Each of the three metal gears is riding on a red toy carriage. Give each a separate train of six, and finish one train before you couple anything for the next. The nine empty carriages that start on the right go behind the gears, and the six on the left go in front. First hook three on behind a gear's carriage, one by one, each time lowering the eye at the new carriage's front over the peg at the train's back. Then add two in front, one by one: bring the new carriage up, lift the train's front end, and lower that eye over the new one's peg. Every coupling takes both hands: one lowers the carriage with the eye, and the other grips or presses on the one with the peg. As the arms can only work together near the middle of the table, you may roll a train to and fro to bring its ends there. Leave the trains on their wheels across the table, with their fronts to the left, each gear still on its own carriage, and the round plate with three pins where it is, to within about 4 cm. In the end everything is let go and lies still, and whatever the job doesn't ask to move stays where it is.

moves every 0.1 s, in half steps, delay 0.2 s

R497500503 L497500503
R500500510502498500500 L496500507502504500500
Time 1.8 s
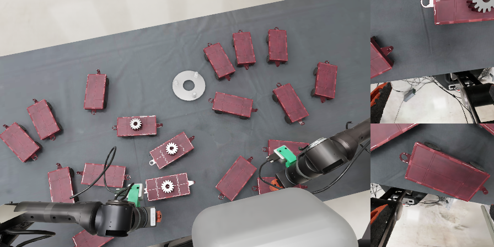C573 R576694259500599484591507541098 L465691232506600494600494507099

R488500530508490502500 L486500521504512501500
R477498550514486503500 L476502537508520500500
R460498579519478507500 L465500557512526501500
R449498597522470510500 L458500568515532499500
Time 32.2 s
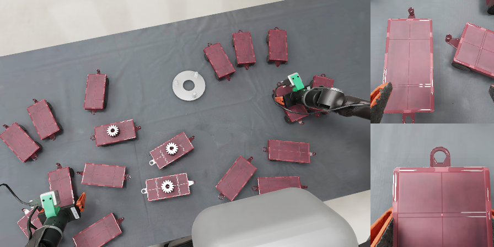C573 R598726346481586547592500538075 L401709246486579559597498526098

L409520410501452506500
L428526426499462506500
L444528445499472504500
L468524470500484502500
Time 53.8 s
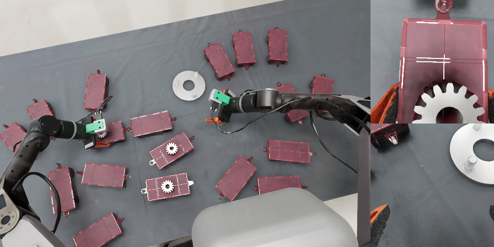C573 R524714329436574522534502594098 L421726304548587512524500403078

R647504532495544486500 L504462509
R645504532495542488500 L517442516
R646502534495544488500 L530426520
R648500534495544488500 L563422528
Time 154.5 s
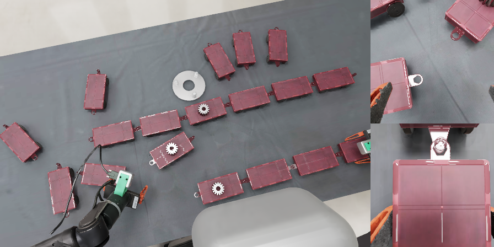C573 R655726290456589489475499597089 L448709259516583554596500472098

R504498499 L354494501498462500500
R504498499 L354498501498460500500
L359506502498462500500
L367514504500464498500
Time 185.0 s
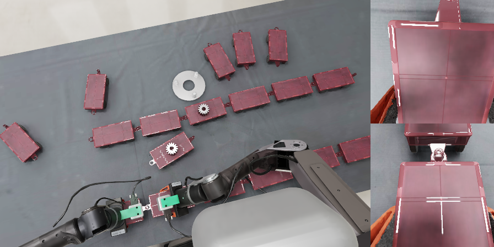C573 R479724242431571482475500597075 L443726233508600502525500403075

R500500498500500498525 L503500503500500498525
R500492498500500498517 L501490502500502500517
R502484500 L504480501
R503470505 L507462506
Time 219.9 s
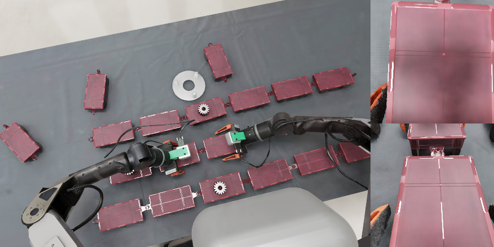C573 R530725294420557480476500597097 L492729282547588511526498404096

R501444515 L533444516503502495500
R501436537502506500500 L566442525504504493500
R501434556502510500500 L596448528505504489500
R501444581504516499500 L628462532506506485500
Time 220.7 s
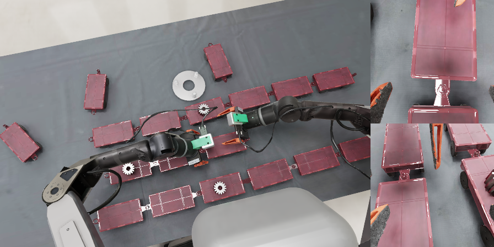C573 R530710309420559491490502599098 L516718291555582514527499404098

R488488606502534499500 L595486517505504489500
R487488604503536497500 L561486511502502492500
R485488601503538497500 L536488505501502494500
R483488601505540497500 L518488502
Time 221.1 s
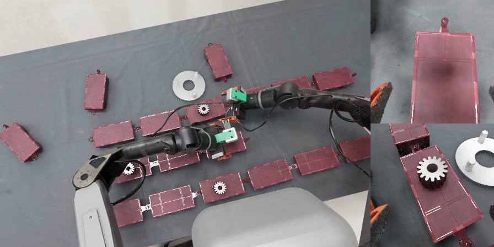C573 R531710327422562508511502599098 L534717296560578516525500403098

R485488601503542497500 L512488501
R483488601501544496500 L510488502
R483488601501548496500 L510488502
R479490600501550496500 L510488502
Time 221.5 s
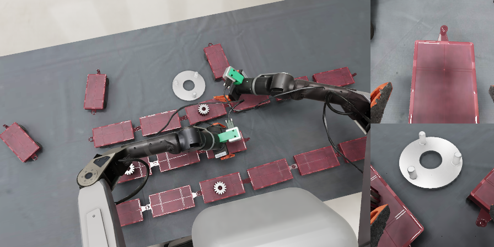C573 R531710351432565534547502588098 L537717296561578516525499403098

R477490600499552496500 L510488500
R475498595497554495500 L508490500
R471502592497556497500 L504492501
R468510572497546497500 L502496500
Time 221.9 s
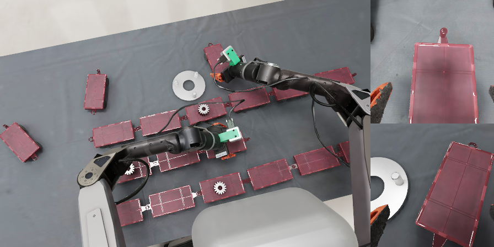C573 R533711372454569557578501562098 L537717296562577516525499403098

R464512555498534500500
R466510531498518501500
R472508514500508500500
R481502502
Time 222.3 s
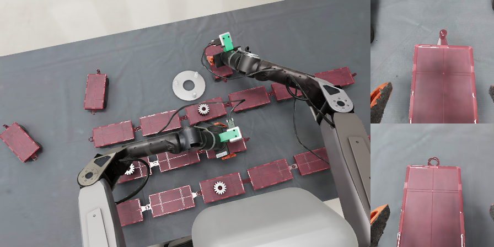C573 R532714387476571566594500534098 L538717296562577516525499403098

R488498499
R494498499
R494498499
R494498499
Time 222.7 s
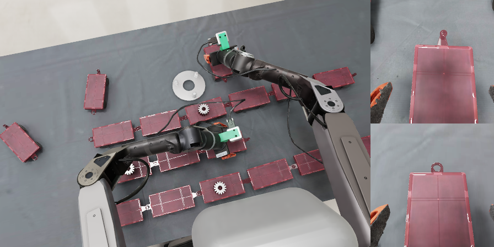C573 R529715388477571567595500532098 L538717296562577516525500403098

R494498499
R496498499
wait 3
R500506502 L500506500
R500512502 L499512498
R501526502 L497526495
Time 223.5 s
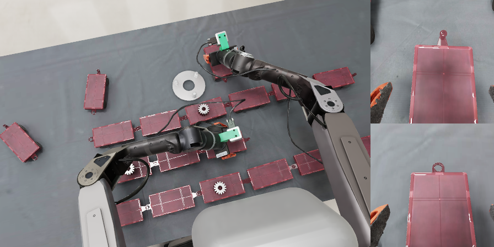C573 R529715388477571567595500532098 L538717296562577516525500403098

R500538502 L496538493
R500546500 L494546492
R499546498498500500500 L495542497
R495536495498500500494 L496534501500500502494
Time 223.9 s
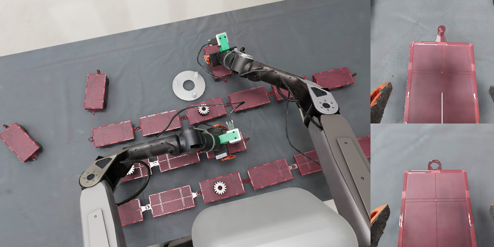C573 R530719390478571567595500531098 L538720295563576515524499403098

R493526494500500500494 L498526501500500502494
R493514496500498500484 L498514500500500500484
R497508497500498500487 L501508496500500500487
R500502500500498500475 L500506498500500500474
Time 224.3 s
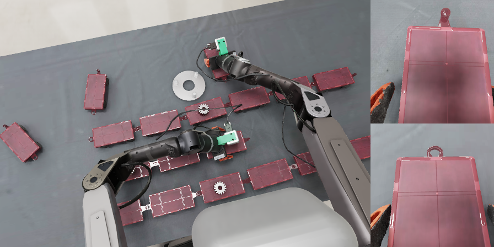C573 R530725389479571567595500530090 L537726296562577515525499403090

R500502500500500502480 L498508500500500500480
R500502500500500500488 L499508498500498500487
R500502500500500500488 L499506498500498500487
R500502500500500500488 L499506498500500502487
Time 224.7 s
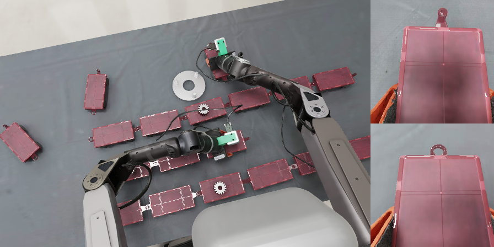C573 R530725389478571567595500531075 L537726296562577515524500403075

L499506498
L496506499
L496506499
L499506498
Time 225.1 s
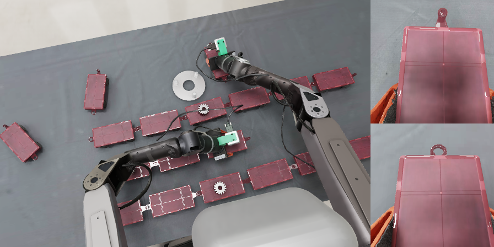C573 R530725389478571567595500531075 L538726296563576516524500403075

L499504498
L499504498
L497504497
L499504498
L499504498
L499504498
L499504498
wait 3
R500492498
R500482498
R506462491500494500490
R515442487502490500490
R536426478504482501490
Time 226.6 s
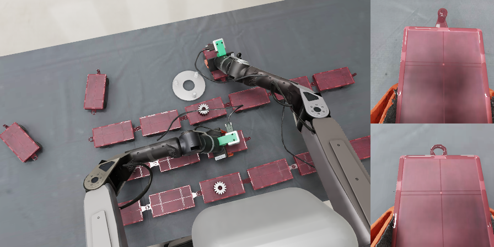C573 R528725387477572566594500533075 L538726296563576516524500403075

R553416470504474501490
R571428456504468499490
R578442449504466499490
R578462441504466501490
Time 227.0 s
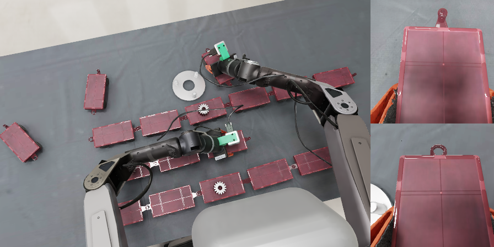C573 R529716377465572560587501550075 L538726296563576516524500403075

R575474440504464501490
R574486436502464500490
R570490433502466500490
R569490430502464500490
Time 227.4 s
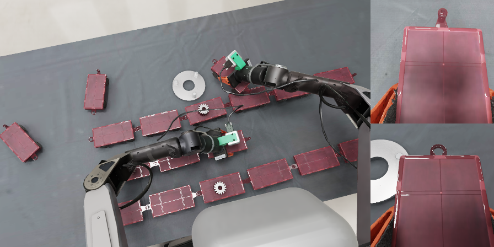C573 R539711362449571548568500573075 L538726296563576516524500403075

R565490428500464502490
R566488432500466502490
R565490429500466500490
R561490429500464500490
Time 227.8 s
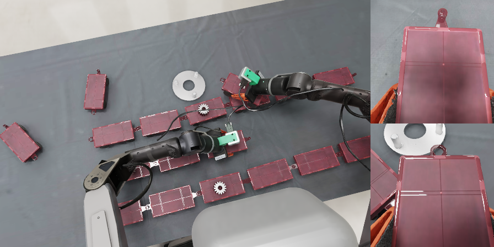C573 R548711346437571530543500590075 L538726296563576516524500403075

R559490428500464500490
R559492428500466500490
R559492426500464500490
R558494426498464500490
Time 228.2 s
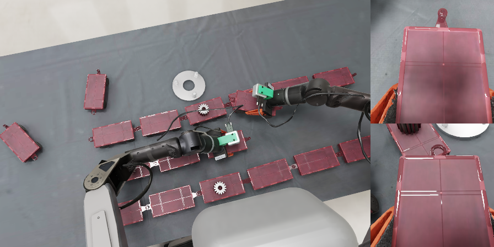C573 R557710330430571511515499599075 L538726296563576516524500403075

R558494426498464500490
R550502430500466500490
R546510437500470500490
R534520453498484500490
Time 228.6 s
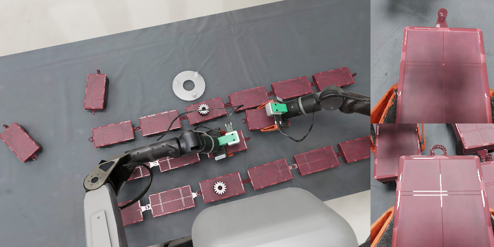C573 R567711314430570491486499599075 L538726296563576516524500403075

R524528469
R513530483
R506532493
R502524499
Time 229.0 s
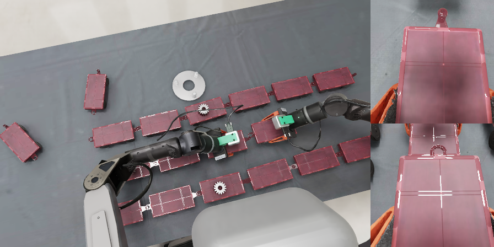C573 R572715306431571483476500597075 L538726296563576516524500403075

R500516502
R497504503
R497496503
R497494503
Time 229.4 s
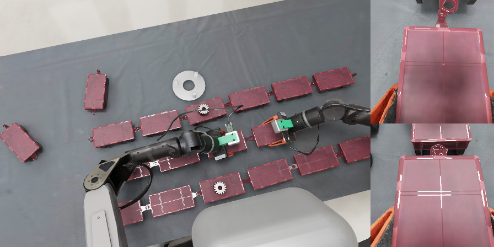C573 R574721304432571482476501597075 L538726296563576516524500403075

R497492505
R499492506
R499492506
R499494506
R499494504
R500496502
hold
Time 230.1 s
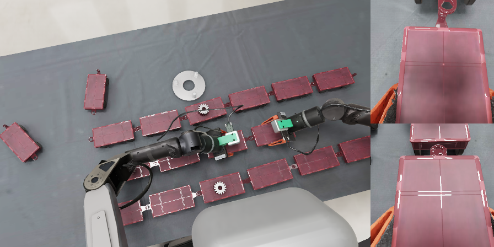C573 R574721304432571483476501597075 L538726296563576516524500403075

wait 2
R500500502
hold
R500504502
R500506502
R500510500
R499512498
R499516498
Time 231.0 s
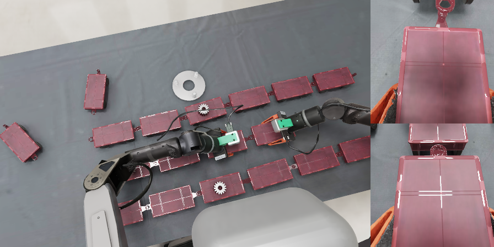C573 R574721305431571483476500597075 L538726296563576516524500403075

R499518498
R499512498
R497508495
R499506498
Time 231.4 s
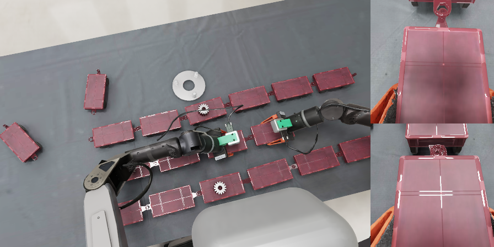C573 R574722305431571484476499597075 L538726296563576516524500403075

R499504498
R499504498
R499504498
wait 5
R500506500
R500510502
R500512500
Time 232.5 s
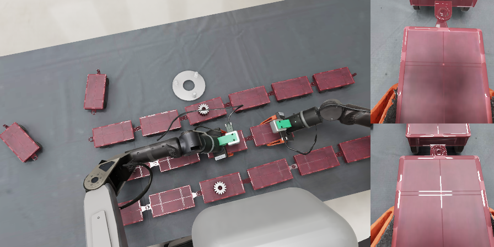C573 R573723305431571483476500597075 L538726296563576516524500403075

R498510500
R498506500
hold
L499502498498500500525
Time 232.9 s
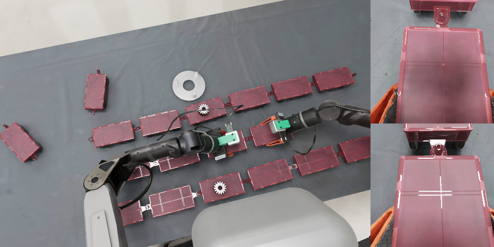C573 R573725305431571483476500597075 L538726296563576516524500403075

L499500498498500500525
R506504501 L502478507503500497517
R510502502 L506456518507500498500
R522502503 L503446513
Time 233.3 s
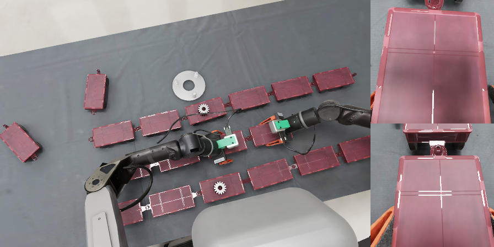C573 R573725305431570483476500597075 L537729293562578514525497403097

R533502506 L502436507
R551504511 L486428515504498499500
R568504515 L470426519504494499500
R594504521 L435434531502482500500
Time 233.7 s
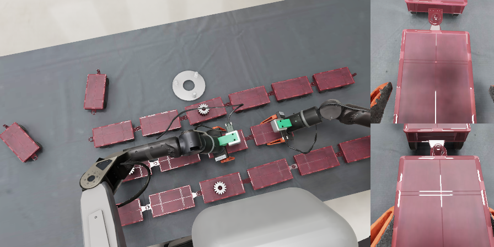C573 R574725306430569483476499597075 L537722294562577515525498403098

R613504526501504494490 L407442541502474500500
R625504529501504494490 L378464552503468503500
R629504528499504494490 L364478557503464503500
R627502529499506496490 L360486558502460500500
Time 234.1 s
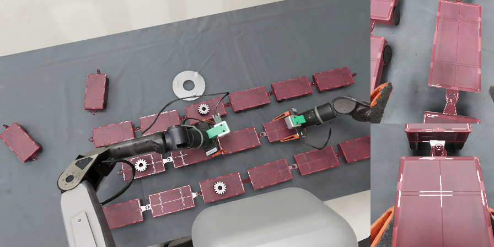C573 R589725310430569482474499597075 L524710300558578523539498408098

R625502529499506496490 L362484559504460501500
R621502526499504496490 L362484559503462503500
R615502526499504496490 L362484559504462501500
R595500523 L361484561502462500500
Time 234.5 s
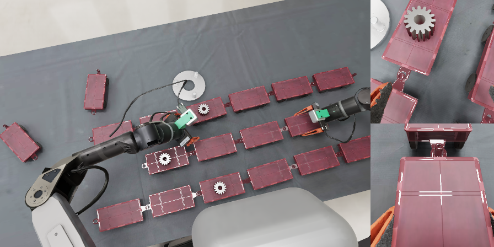C573 R611725316430569482474499597075 L497710309548580537562498422098

R577500521 L360484560502462500500
R558500516 L363480561502460500500
R544500515 L364482559502460500500
R529498509 L366482558502462500500
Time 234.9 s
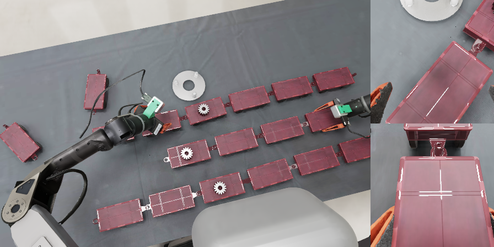C573 R630725320431571483476499597075 L469710319535581547581499441098

R519498507 L366482558502462500500
R510498502500500498525 L368484560504462501500
R506496501500500498525 L370488561504462501500
R502496500500500500517 L375498558502464499500
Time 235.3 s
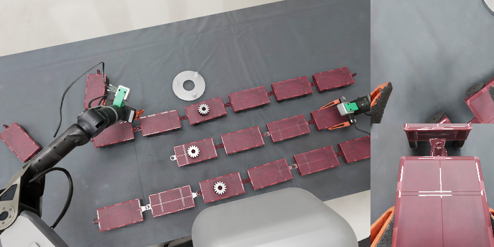C573 R635725321431571483476500597078 L441711329519582553594500466098

R502496499 L382504560502464499500
R502496499 L413508553504472499500
R502496499 L439512545504480499500
R502496499 L471508534502490499500
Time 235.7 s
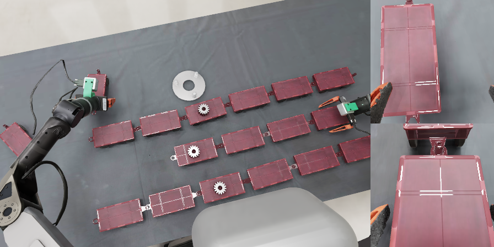C573 R635726321432571483476500597098 L416714337505583555600500491098

R502496500 L494506523
L510494519
L513488515
L509484515
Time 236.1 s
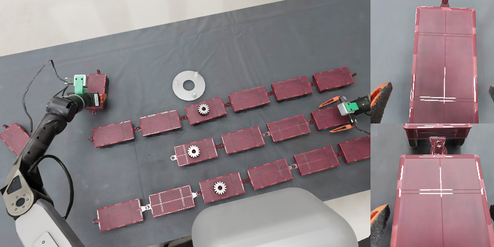C573 R635725322432571483476500597098 L406718341499583555600500501098

L509484515
L509484515
L511484515
L507488512
L506492508
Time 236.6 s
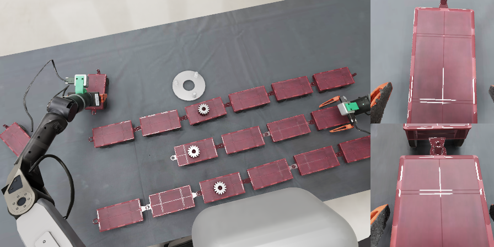C573 R635725322432571483476500597098 L406718342499583556600500501098

L501492504
L499494504
L498496501
hold
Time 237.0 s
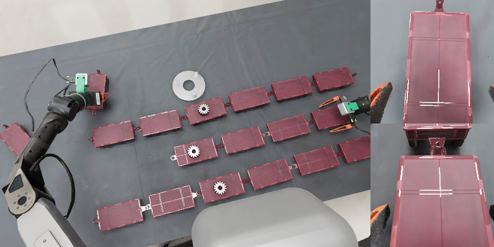C573 R635725322431571483476500597098 L407717343500583556600500500098

hold
R500492500 L498506500
R498482500 L499512498
R484466496 L499526494
R471454493502500499500 L498536491
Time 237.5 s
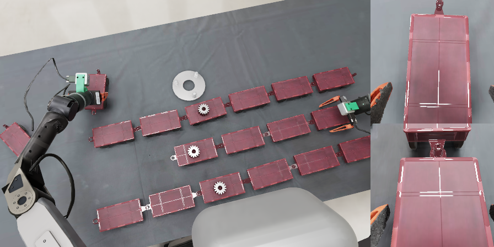C573 R635724321431571483476500597098 L407717343500582557600499500098

R438448485505500495500 L500546490
R413448476506500493500 L502546492
R386458468505498495500 L505534497500500500494
R375474465505498495500 L505526497500500500494
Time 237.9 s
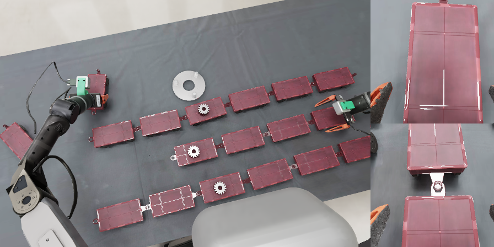C573 R627718319433572483477502597098 L406721342500582557600499501098

R363486462505496495500 L503516497500500500484
R359494463505496495500 L501510496498500500487
R355496462505494495500 L501508496498500500474
R349496461505492497500 L502508499498500500480
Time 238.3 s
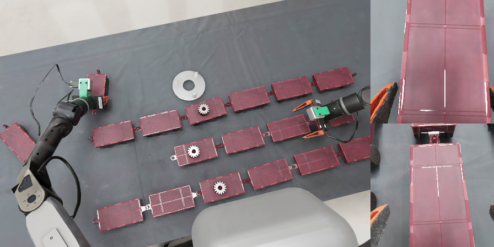C573 R600713312437576485479502598098 L406725343500582558600500501084

R343496461505492497500 L503508497498500500487
R341498461503492497500 L503508497498500500487
R337496458502490499500 L503506497500500500487
R335496457504490499500 L503506497
